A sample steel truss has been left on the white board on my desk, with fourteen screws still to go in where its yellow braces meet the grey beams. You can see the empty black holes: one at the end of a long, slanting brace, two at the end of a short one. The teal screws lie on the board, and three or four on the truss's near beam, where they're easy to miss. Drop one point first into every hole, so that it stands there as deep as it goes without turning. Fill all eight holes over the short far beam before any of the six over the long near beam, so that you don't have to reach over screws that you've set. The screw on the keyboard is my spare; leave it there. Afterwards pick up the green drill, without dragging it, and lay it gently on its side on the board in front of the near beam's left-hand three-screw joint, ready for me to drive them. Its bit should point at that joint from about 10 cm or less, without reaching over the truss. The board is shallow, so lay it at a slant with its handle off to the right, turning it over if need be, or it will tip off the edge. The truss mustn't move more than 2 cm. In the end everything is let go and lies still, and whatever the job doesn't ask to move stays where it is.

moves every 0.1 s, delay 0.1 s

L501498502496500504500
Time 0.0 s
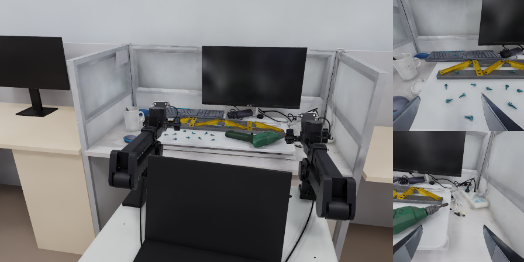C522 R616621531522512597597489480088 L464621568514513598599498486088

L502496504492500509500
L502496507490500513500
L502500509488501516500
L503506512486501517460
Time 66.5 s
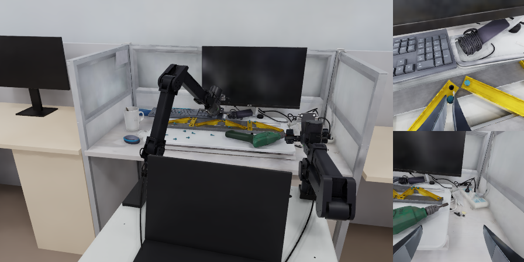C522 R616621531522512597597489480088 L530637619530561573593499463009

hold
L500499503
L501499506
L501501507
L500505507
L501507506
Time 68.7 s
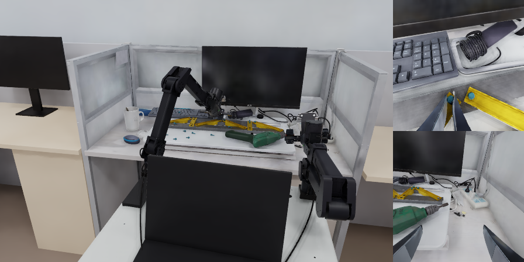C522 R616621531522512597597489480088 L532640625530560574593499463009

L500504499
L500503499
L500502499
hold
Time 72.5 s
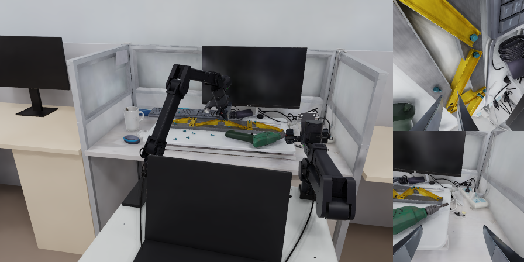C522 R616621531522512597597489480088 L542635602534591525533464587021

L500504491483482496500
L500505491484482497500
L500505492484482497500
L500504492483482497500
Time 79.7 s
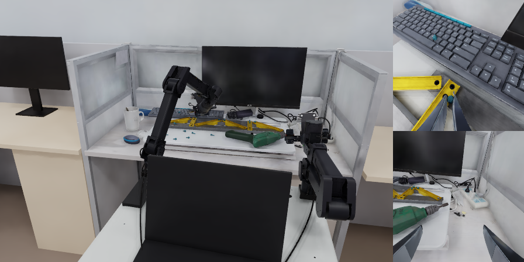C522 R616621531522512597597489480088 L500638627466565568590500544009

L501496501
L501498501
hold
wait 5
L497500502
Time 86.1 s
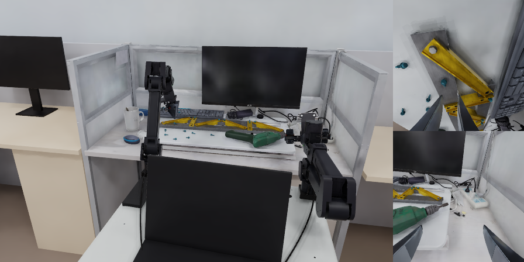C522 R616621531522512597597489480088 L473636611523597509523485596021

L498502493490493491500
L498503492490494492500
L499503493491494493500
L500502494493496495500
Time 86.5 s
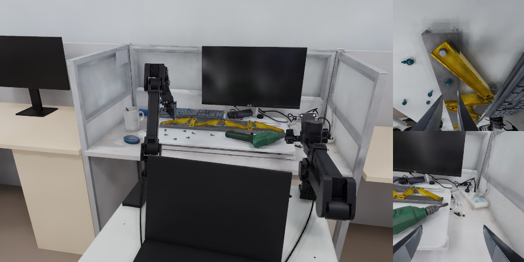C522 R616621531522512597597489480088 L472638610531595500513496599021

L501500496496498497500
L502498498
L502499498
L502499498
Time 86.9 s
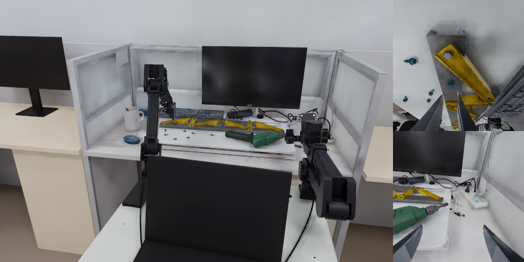C522 R616621531522512597597489480088 L471638609533595498511498599021

L501499498
L501500498
hold
hold
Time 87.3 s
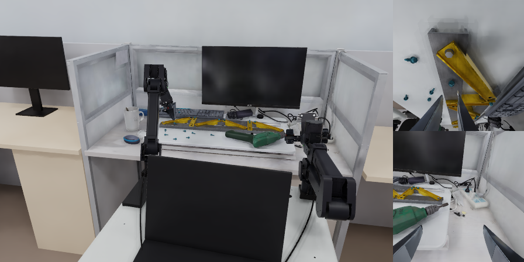C522 R616621531522512597597489480088 L472637609534594498511499599021

hold
L501507499500507500500
L502514500500514500500
L502516500500512500500
L501513500500506501500
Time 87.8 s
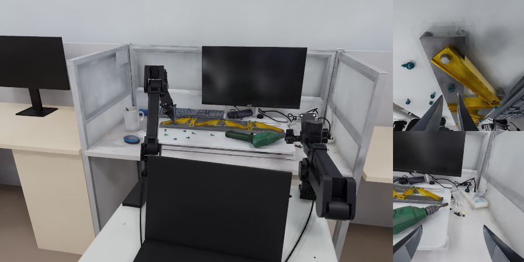C522 R616621531522512597597489480088 L472642609534594493520500598021

L500508501
L500508501
L500505501
L500503501
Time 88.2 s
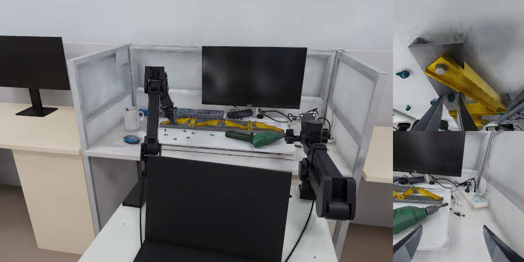C522 R616621531522512597597489480088 L472644609534594493521500598021

hold
hold
L499501500501501501479
L499501500501501501479
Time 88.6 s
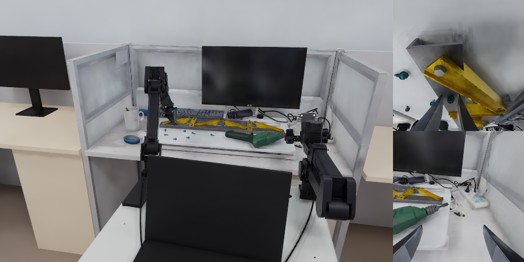C522 R616621531522512597597489480088 L472644609534594493521500598015

L499501500500501501490
L500501500500501501492
L500501499500501500492
L500501500500500500492
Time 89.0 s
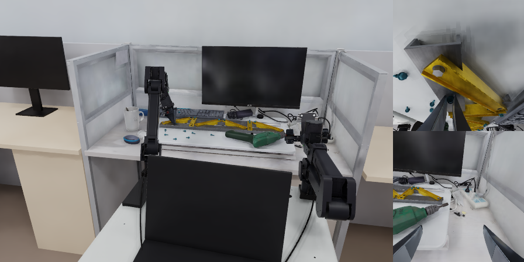C522 R616621531522512597597489480088 L472644609533594493522499598009

L500497501505502503492
L501492502510503506492
L503488504515506509492
L505484508518506510492
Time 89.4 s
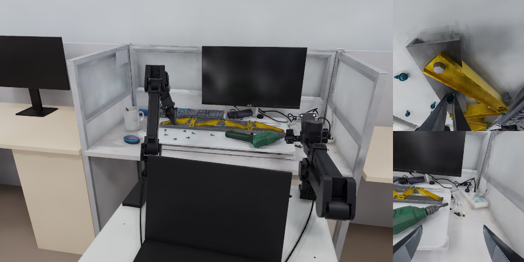C522 R616621531522512597597489480088 L472643608527596500526493596009

L509482513520507511492
L512482515520507512492
L514485515520508512492
L513486515519508512492
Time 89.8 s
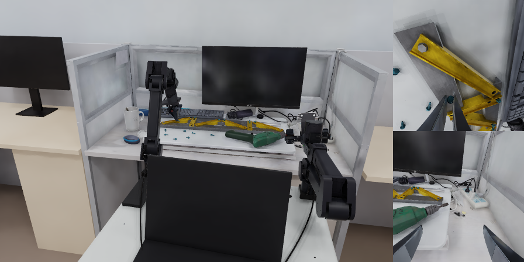C522 R616621531522512597597489480088 L477639611514597519538477589009

L512488516519507513492
L512489516519507513492
L512490515518508514492
L511489515517509514492
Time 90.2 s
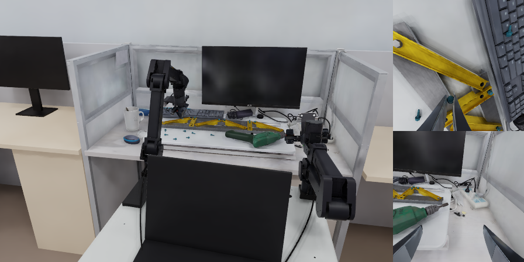C522 R616621531522512597597489480088 L481638615501593538552467579009

L510490515517509515492
L510490514517509515492
L510491514516509516492
L509490514515510516492
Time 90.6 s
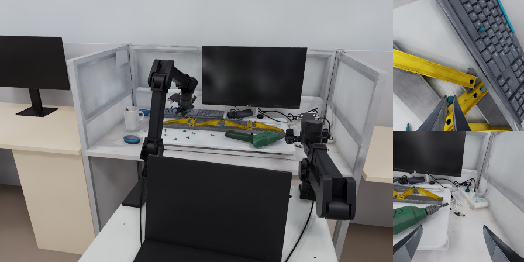C522 R616621531522512597597489480088 L485637618491585552566466567009

L507491513513510517492
L507491512512510517492
L507492511511511518492
L507494510509511518492
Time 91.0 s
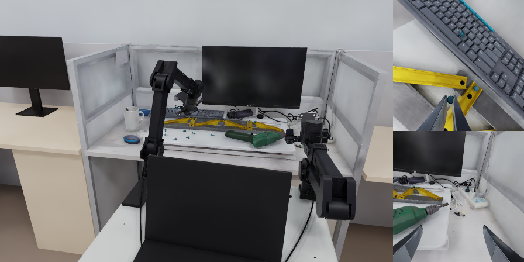C522 R616621531522512597597489480088 L488636621482573566583476550009

L506496510506512519492
L506497509504512519492
L505498508502511516492
L505498508501509513492
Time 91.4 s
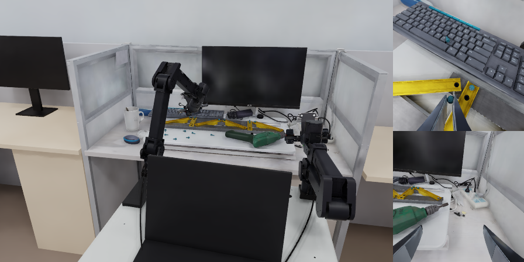C522 R616621531522512597597489480088 L491636624477566571593494535009

L504499507501505507492
L505498507502502502492
L503496506503500500492
L502494506503500499492
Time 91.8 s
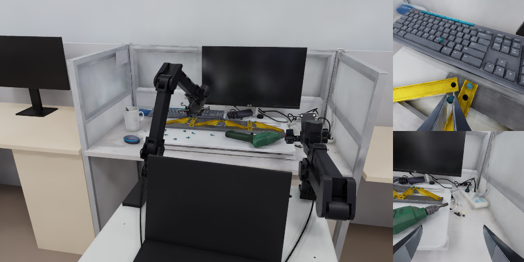C522 R616621531522512597597489480088 L492638624476566572595501531009

L501494505503500499492
L501494505503500499492
L501494505
L501495504
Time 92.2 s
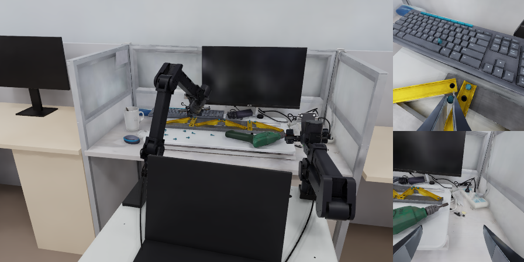C522 R616621531522512597597489480088 L492637625477565572595500530009

L500496503
L500497502
L500497501
L500498501
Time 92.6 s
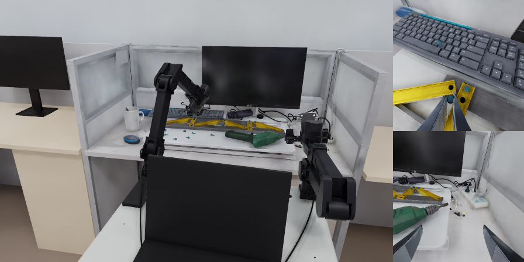C522 R616621531522512597597489480088 L492637625477564573595499530009

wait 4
L498500502
L497500505
L496500507
L496502507
L497505504
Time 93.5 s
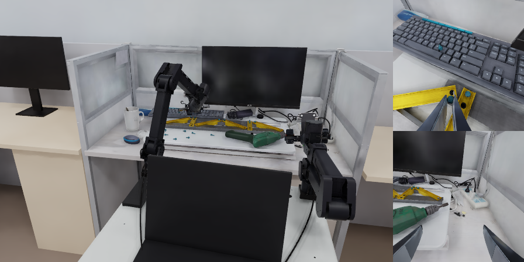C522 R616621531522512597597489480088 L491636628476563574595499531009

L498506505
L499505507
L500505505
L501507502
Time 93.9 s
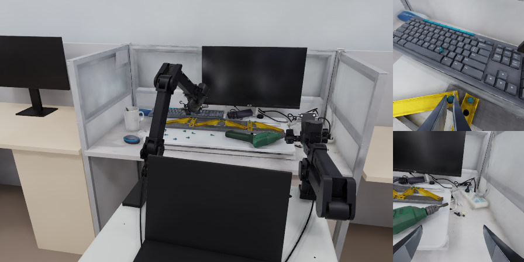C522 R616621531522512597597489480088 L490636630476563574595499531009

L502509501
L502512500
L502513499
L501512499
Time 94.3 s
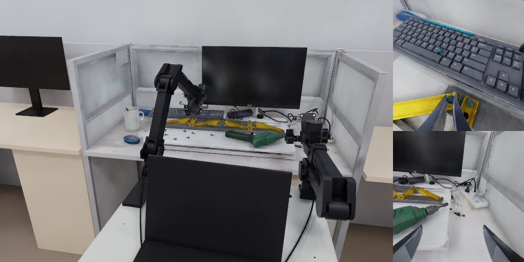C522 R616621531522512597597489480088 L490638630476563574595499531009

L501511500
L501511499
L501510499
L502508499
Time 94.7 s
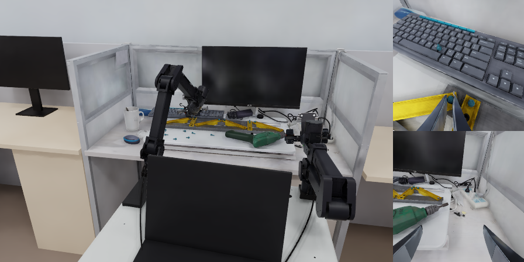C522 R616621531522512597597489480088 L490640630476563574595499531009

L502506499
L501505499
L501505499
L501505499
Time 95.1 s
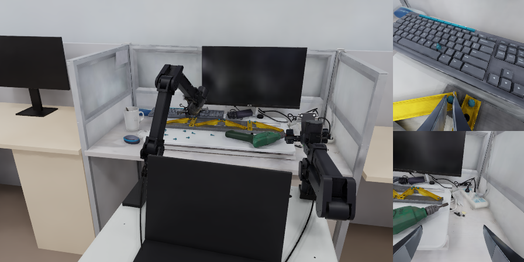C522 R616621531522512597597489480088 L490640630476563574595499531009

L501504499
L500503499
L500502499
L500502499
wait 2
L501501499499500500514
L500501499499500500508
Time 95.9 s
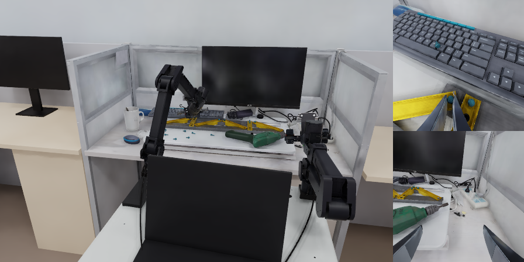C522 R616621531522512597597489480088 L490641630477564574595499531010

L500500499500500500505
L500498501
L500498501
L500498501
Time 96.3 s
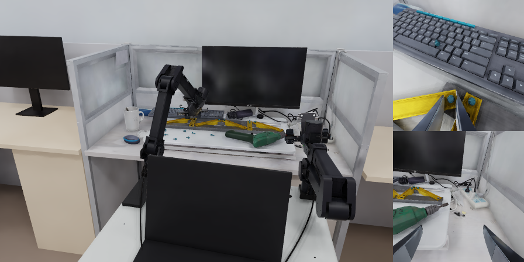C522 R616621531522512597597489480088 L490642630477564573595499530017

L500498501
L499498501
L499498501
hold
L500494498498497496500
L500489496495496491500
L502486486492494486500
L503486477490493483500
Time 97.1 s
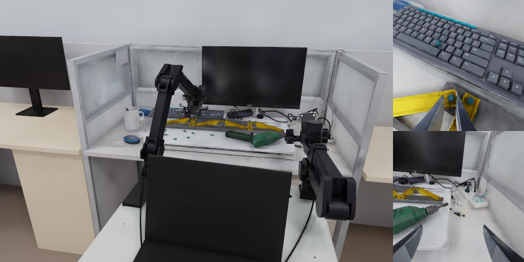C522 R616621531522512597597489480088 L490639629480569569594493535017

L505491469488493483505
L506495466487493483505
L505499465487492483500
L505501466487491483500
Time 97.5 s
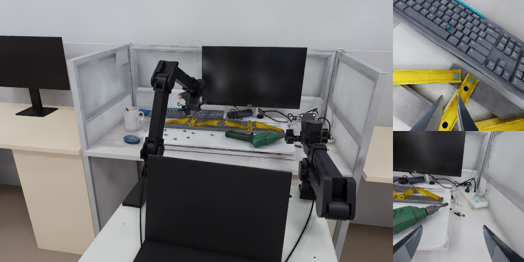C522 R616621531522512597597489480088 L491636617488581557587480545021

L505503468487490484500
L504505469486490484500
L503505471486490485500
L503505472485490485500
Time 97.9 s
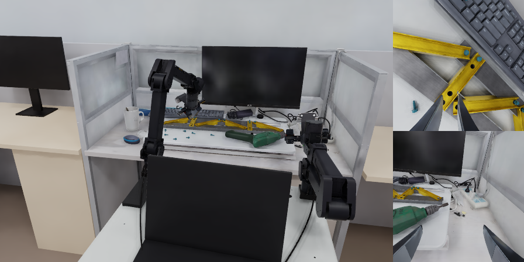C522 R616621531522512597597489480088 L493636607498590544576473559021

L504506474485490486500
L503505476485490486500
L504504479485489486500
L504503480484489487500
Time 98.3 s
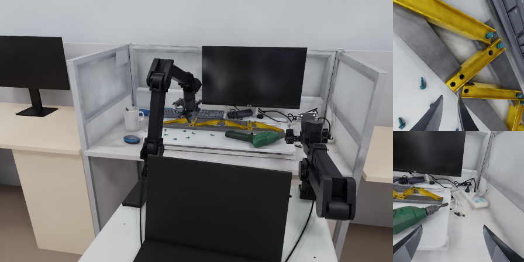C522 R616621531522512597597489480088 L494639599509596528563473573021

L504504481484489487500
L504506481483489488500
L504507482482489489500
L504506484482490489500
